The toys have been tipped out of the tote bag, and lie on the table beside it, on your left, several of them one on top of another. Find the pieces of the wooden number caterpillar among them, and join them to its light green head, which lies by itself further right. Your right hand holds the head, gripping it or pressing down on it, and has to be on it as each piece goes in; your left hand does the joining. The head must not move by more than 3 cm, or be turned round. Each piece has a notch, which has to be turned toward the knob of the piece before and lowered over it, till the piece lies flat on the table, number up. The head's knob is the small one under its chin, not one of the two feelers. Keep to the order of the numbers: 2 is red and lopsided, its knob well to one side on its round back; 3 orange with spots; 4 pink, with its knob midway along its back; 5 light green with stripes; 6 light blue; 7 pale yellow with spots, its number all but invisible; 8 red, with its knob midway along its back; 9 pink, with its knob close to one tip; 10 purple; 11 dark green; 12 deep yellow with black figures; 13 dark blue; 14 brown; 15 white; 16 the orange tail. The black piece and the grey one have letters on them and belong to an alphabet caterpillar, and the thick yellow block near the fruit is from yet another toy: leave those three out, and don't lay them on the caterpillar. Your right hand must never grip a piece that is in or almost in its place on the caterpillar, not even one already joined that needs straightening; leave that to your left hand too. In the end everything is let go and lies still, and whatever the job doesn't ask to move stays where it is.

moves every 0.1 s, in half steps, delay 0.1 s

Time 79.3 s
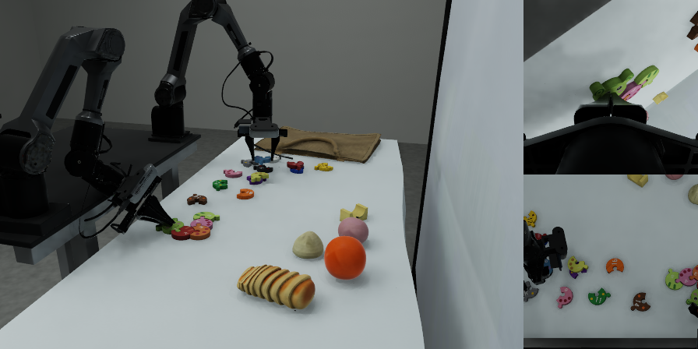C520 R450609473579562502542444572000 L499602566500600501600500507049

R496508499 L459488362496410501490
R496508499 L455490346496404501490
R496508499 L450494342497400503490
R496508499 L448496342499400504490
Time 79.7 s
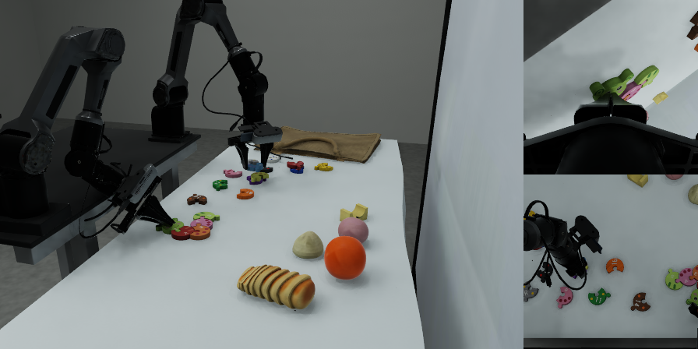C520 R450609473579562502542444572000 L493601542502600500585499553049

R496508499 L446494343499400504490
R496508499 L447492344499402504490
R496508501 L447492344499402504490
R496508501 L447492355499404504490
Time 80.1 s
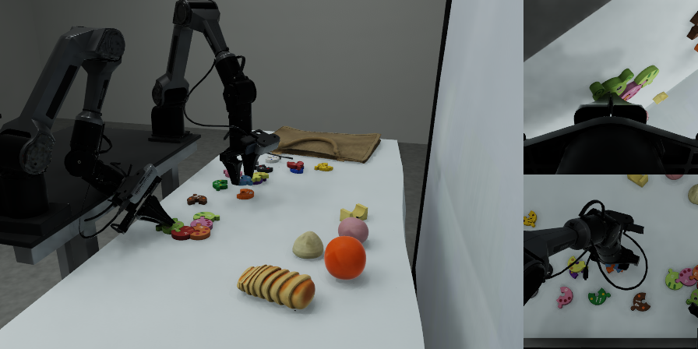C520 R450609473579562502542444572000 L486601515502600500546499589049

R496508499 L450492364500404506490
R496508499 L456492389500416506490
R496508499 L461494409500426506490
R496508499 L470500440501446504490
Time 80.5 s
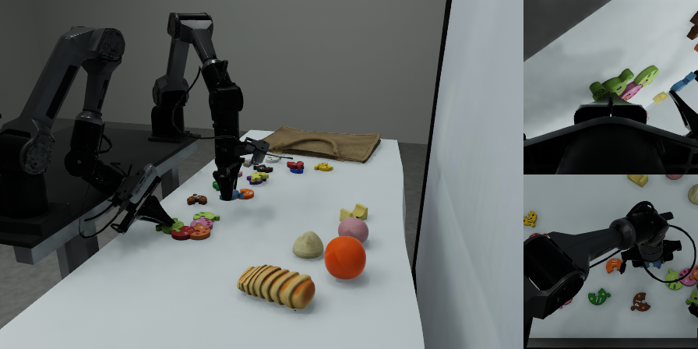C520 R450609473579562502542444572000 L480601495501600500501500600049

R496508499 L477508459501462504490
R496508499 L484514477501480504490
R496508501 L488518487501490502490
R496508499 L489516489
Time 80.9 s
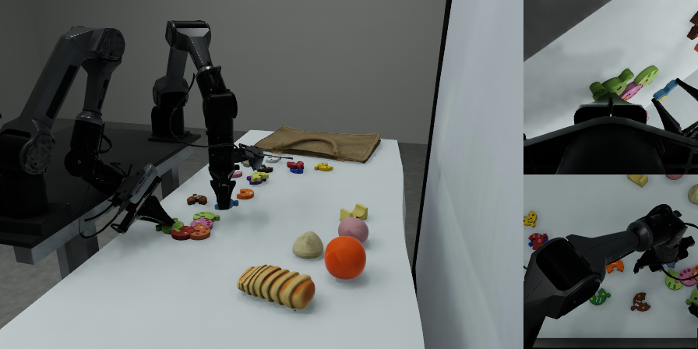C520 R450609473579562502542444572000 L478604490500600501485499599049

R496508499 L490516486
R496508499 L492510486
R496508501 L494506485
R496508499 L496500486
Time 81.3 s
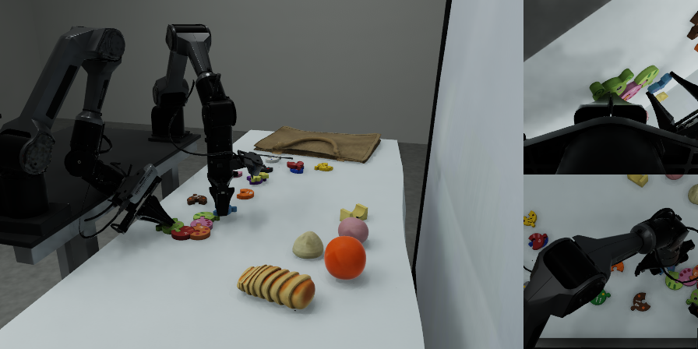C520 R450609473579562502542444572000 L477608490500600502485498599049

R496508499 L496496486
R496508499 L495494489
R496508499 L495494489
R496508499 L495494489
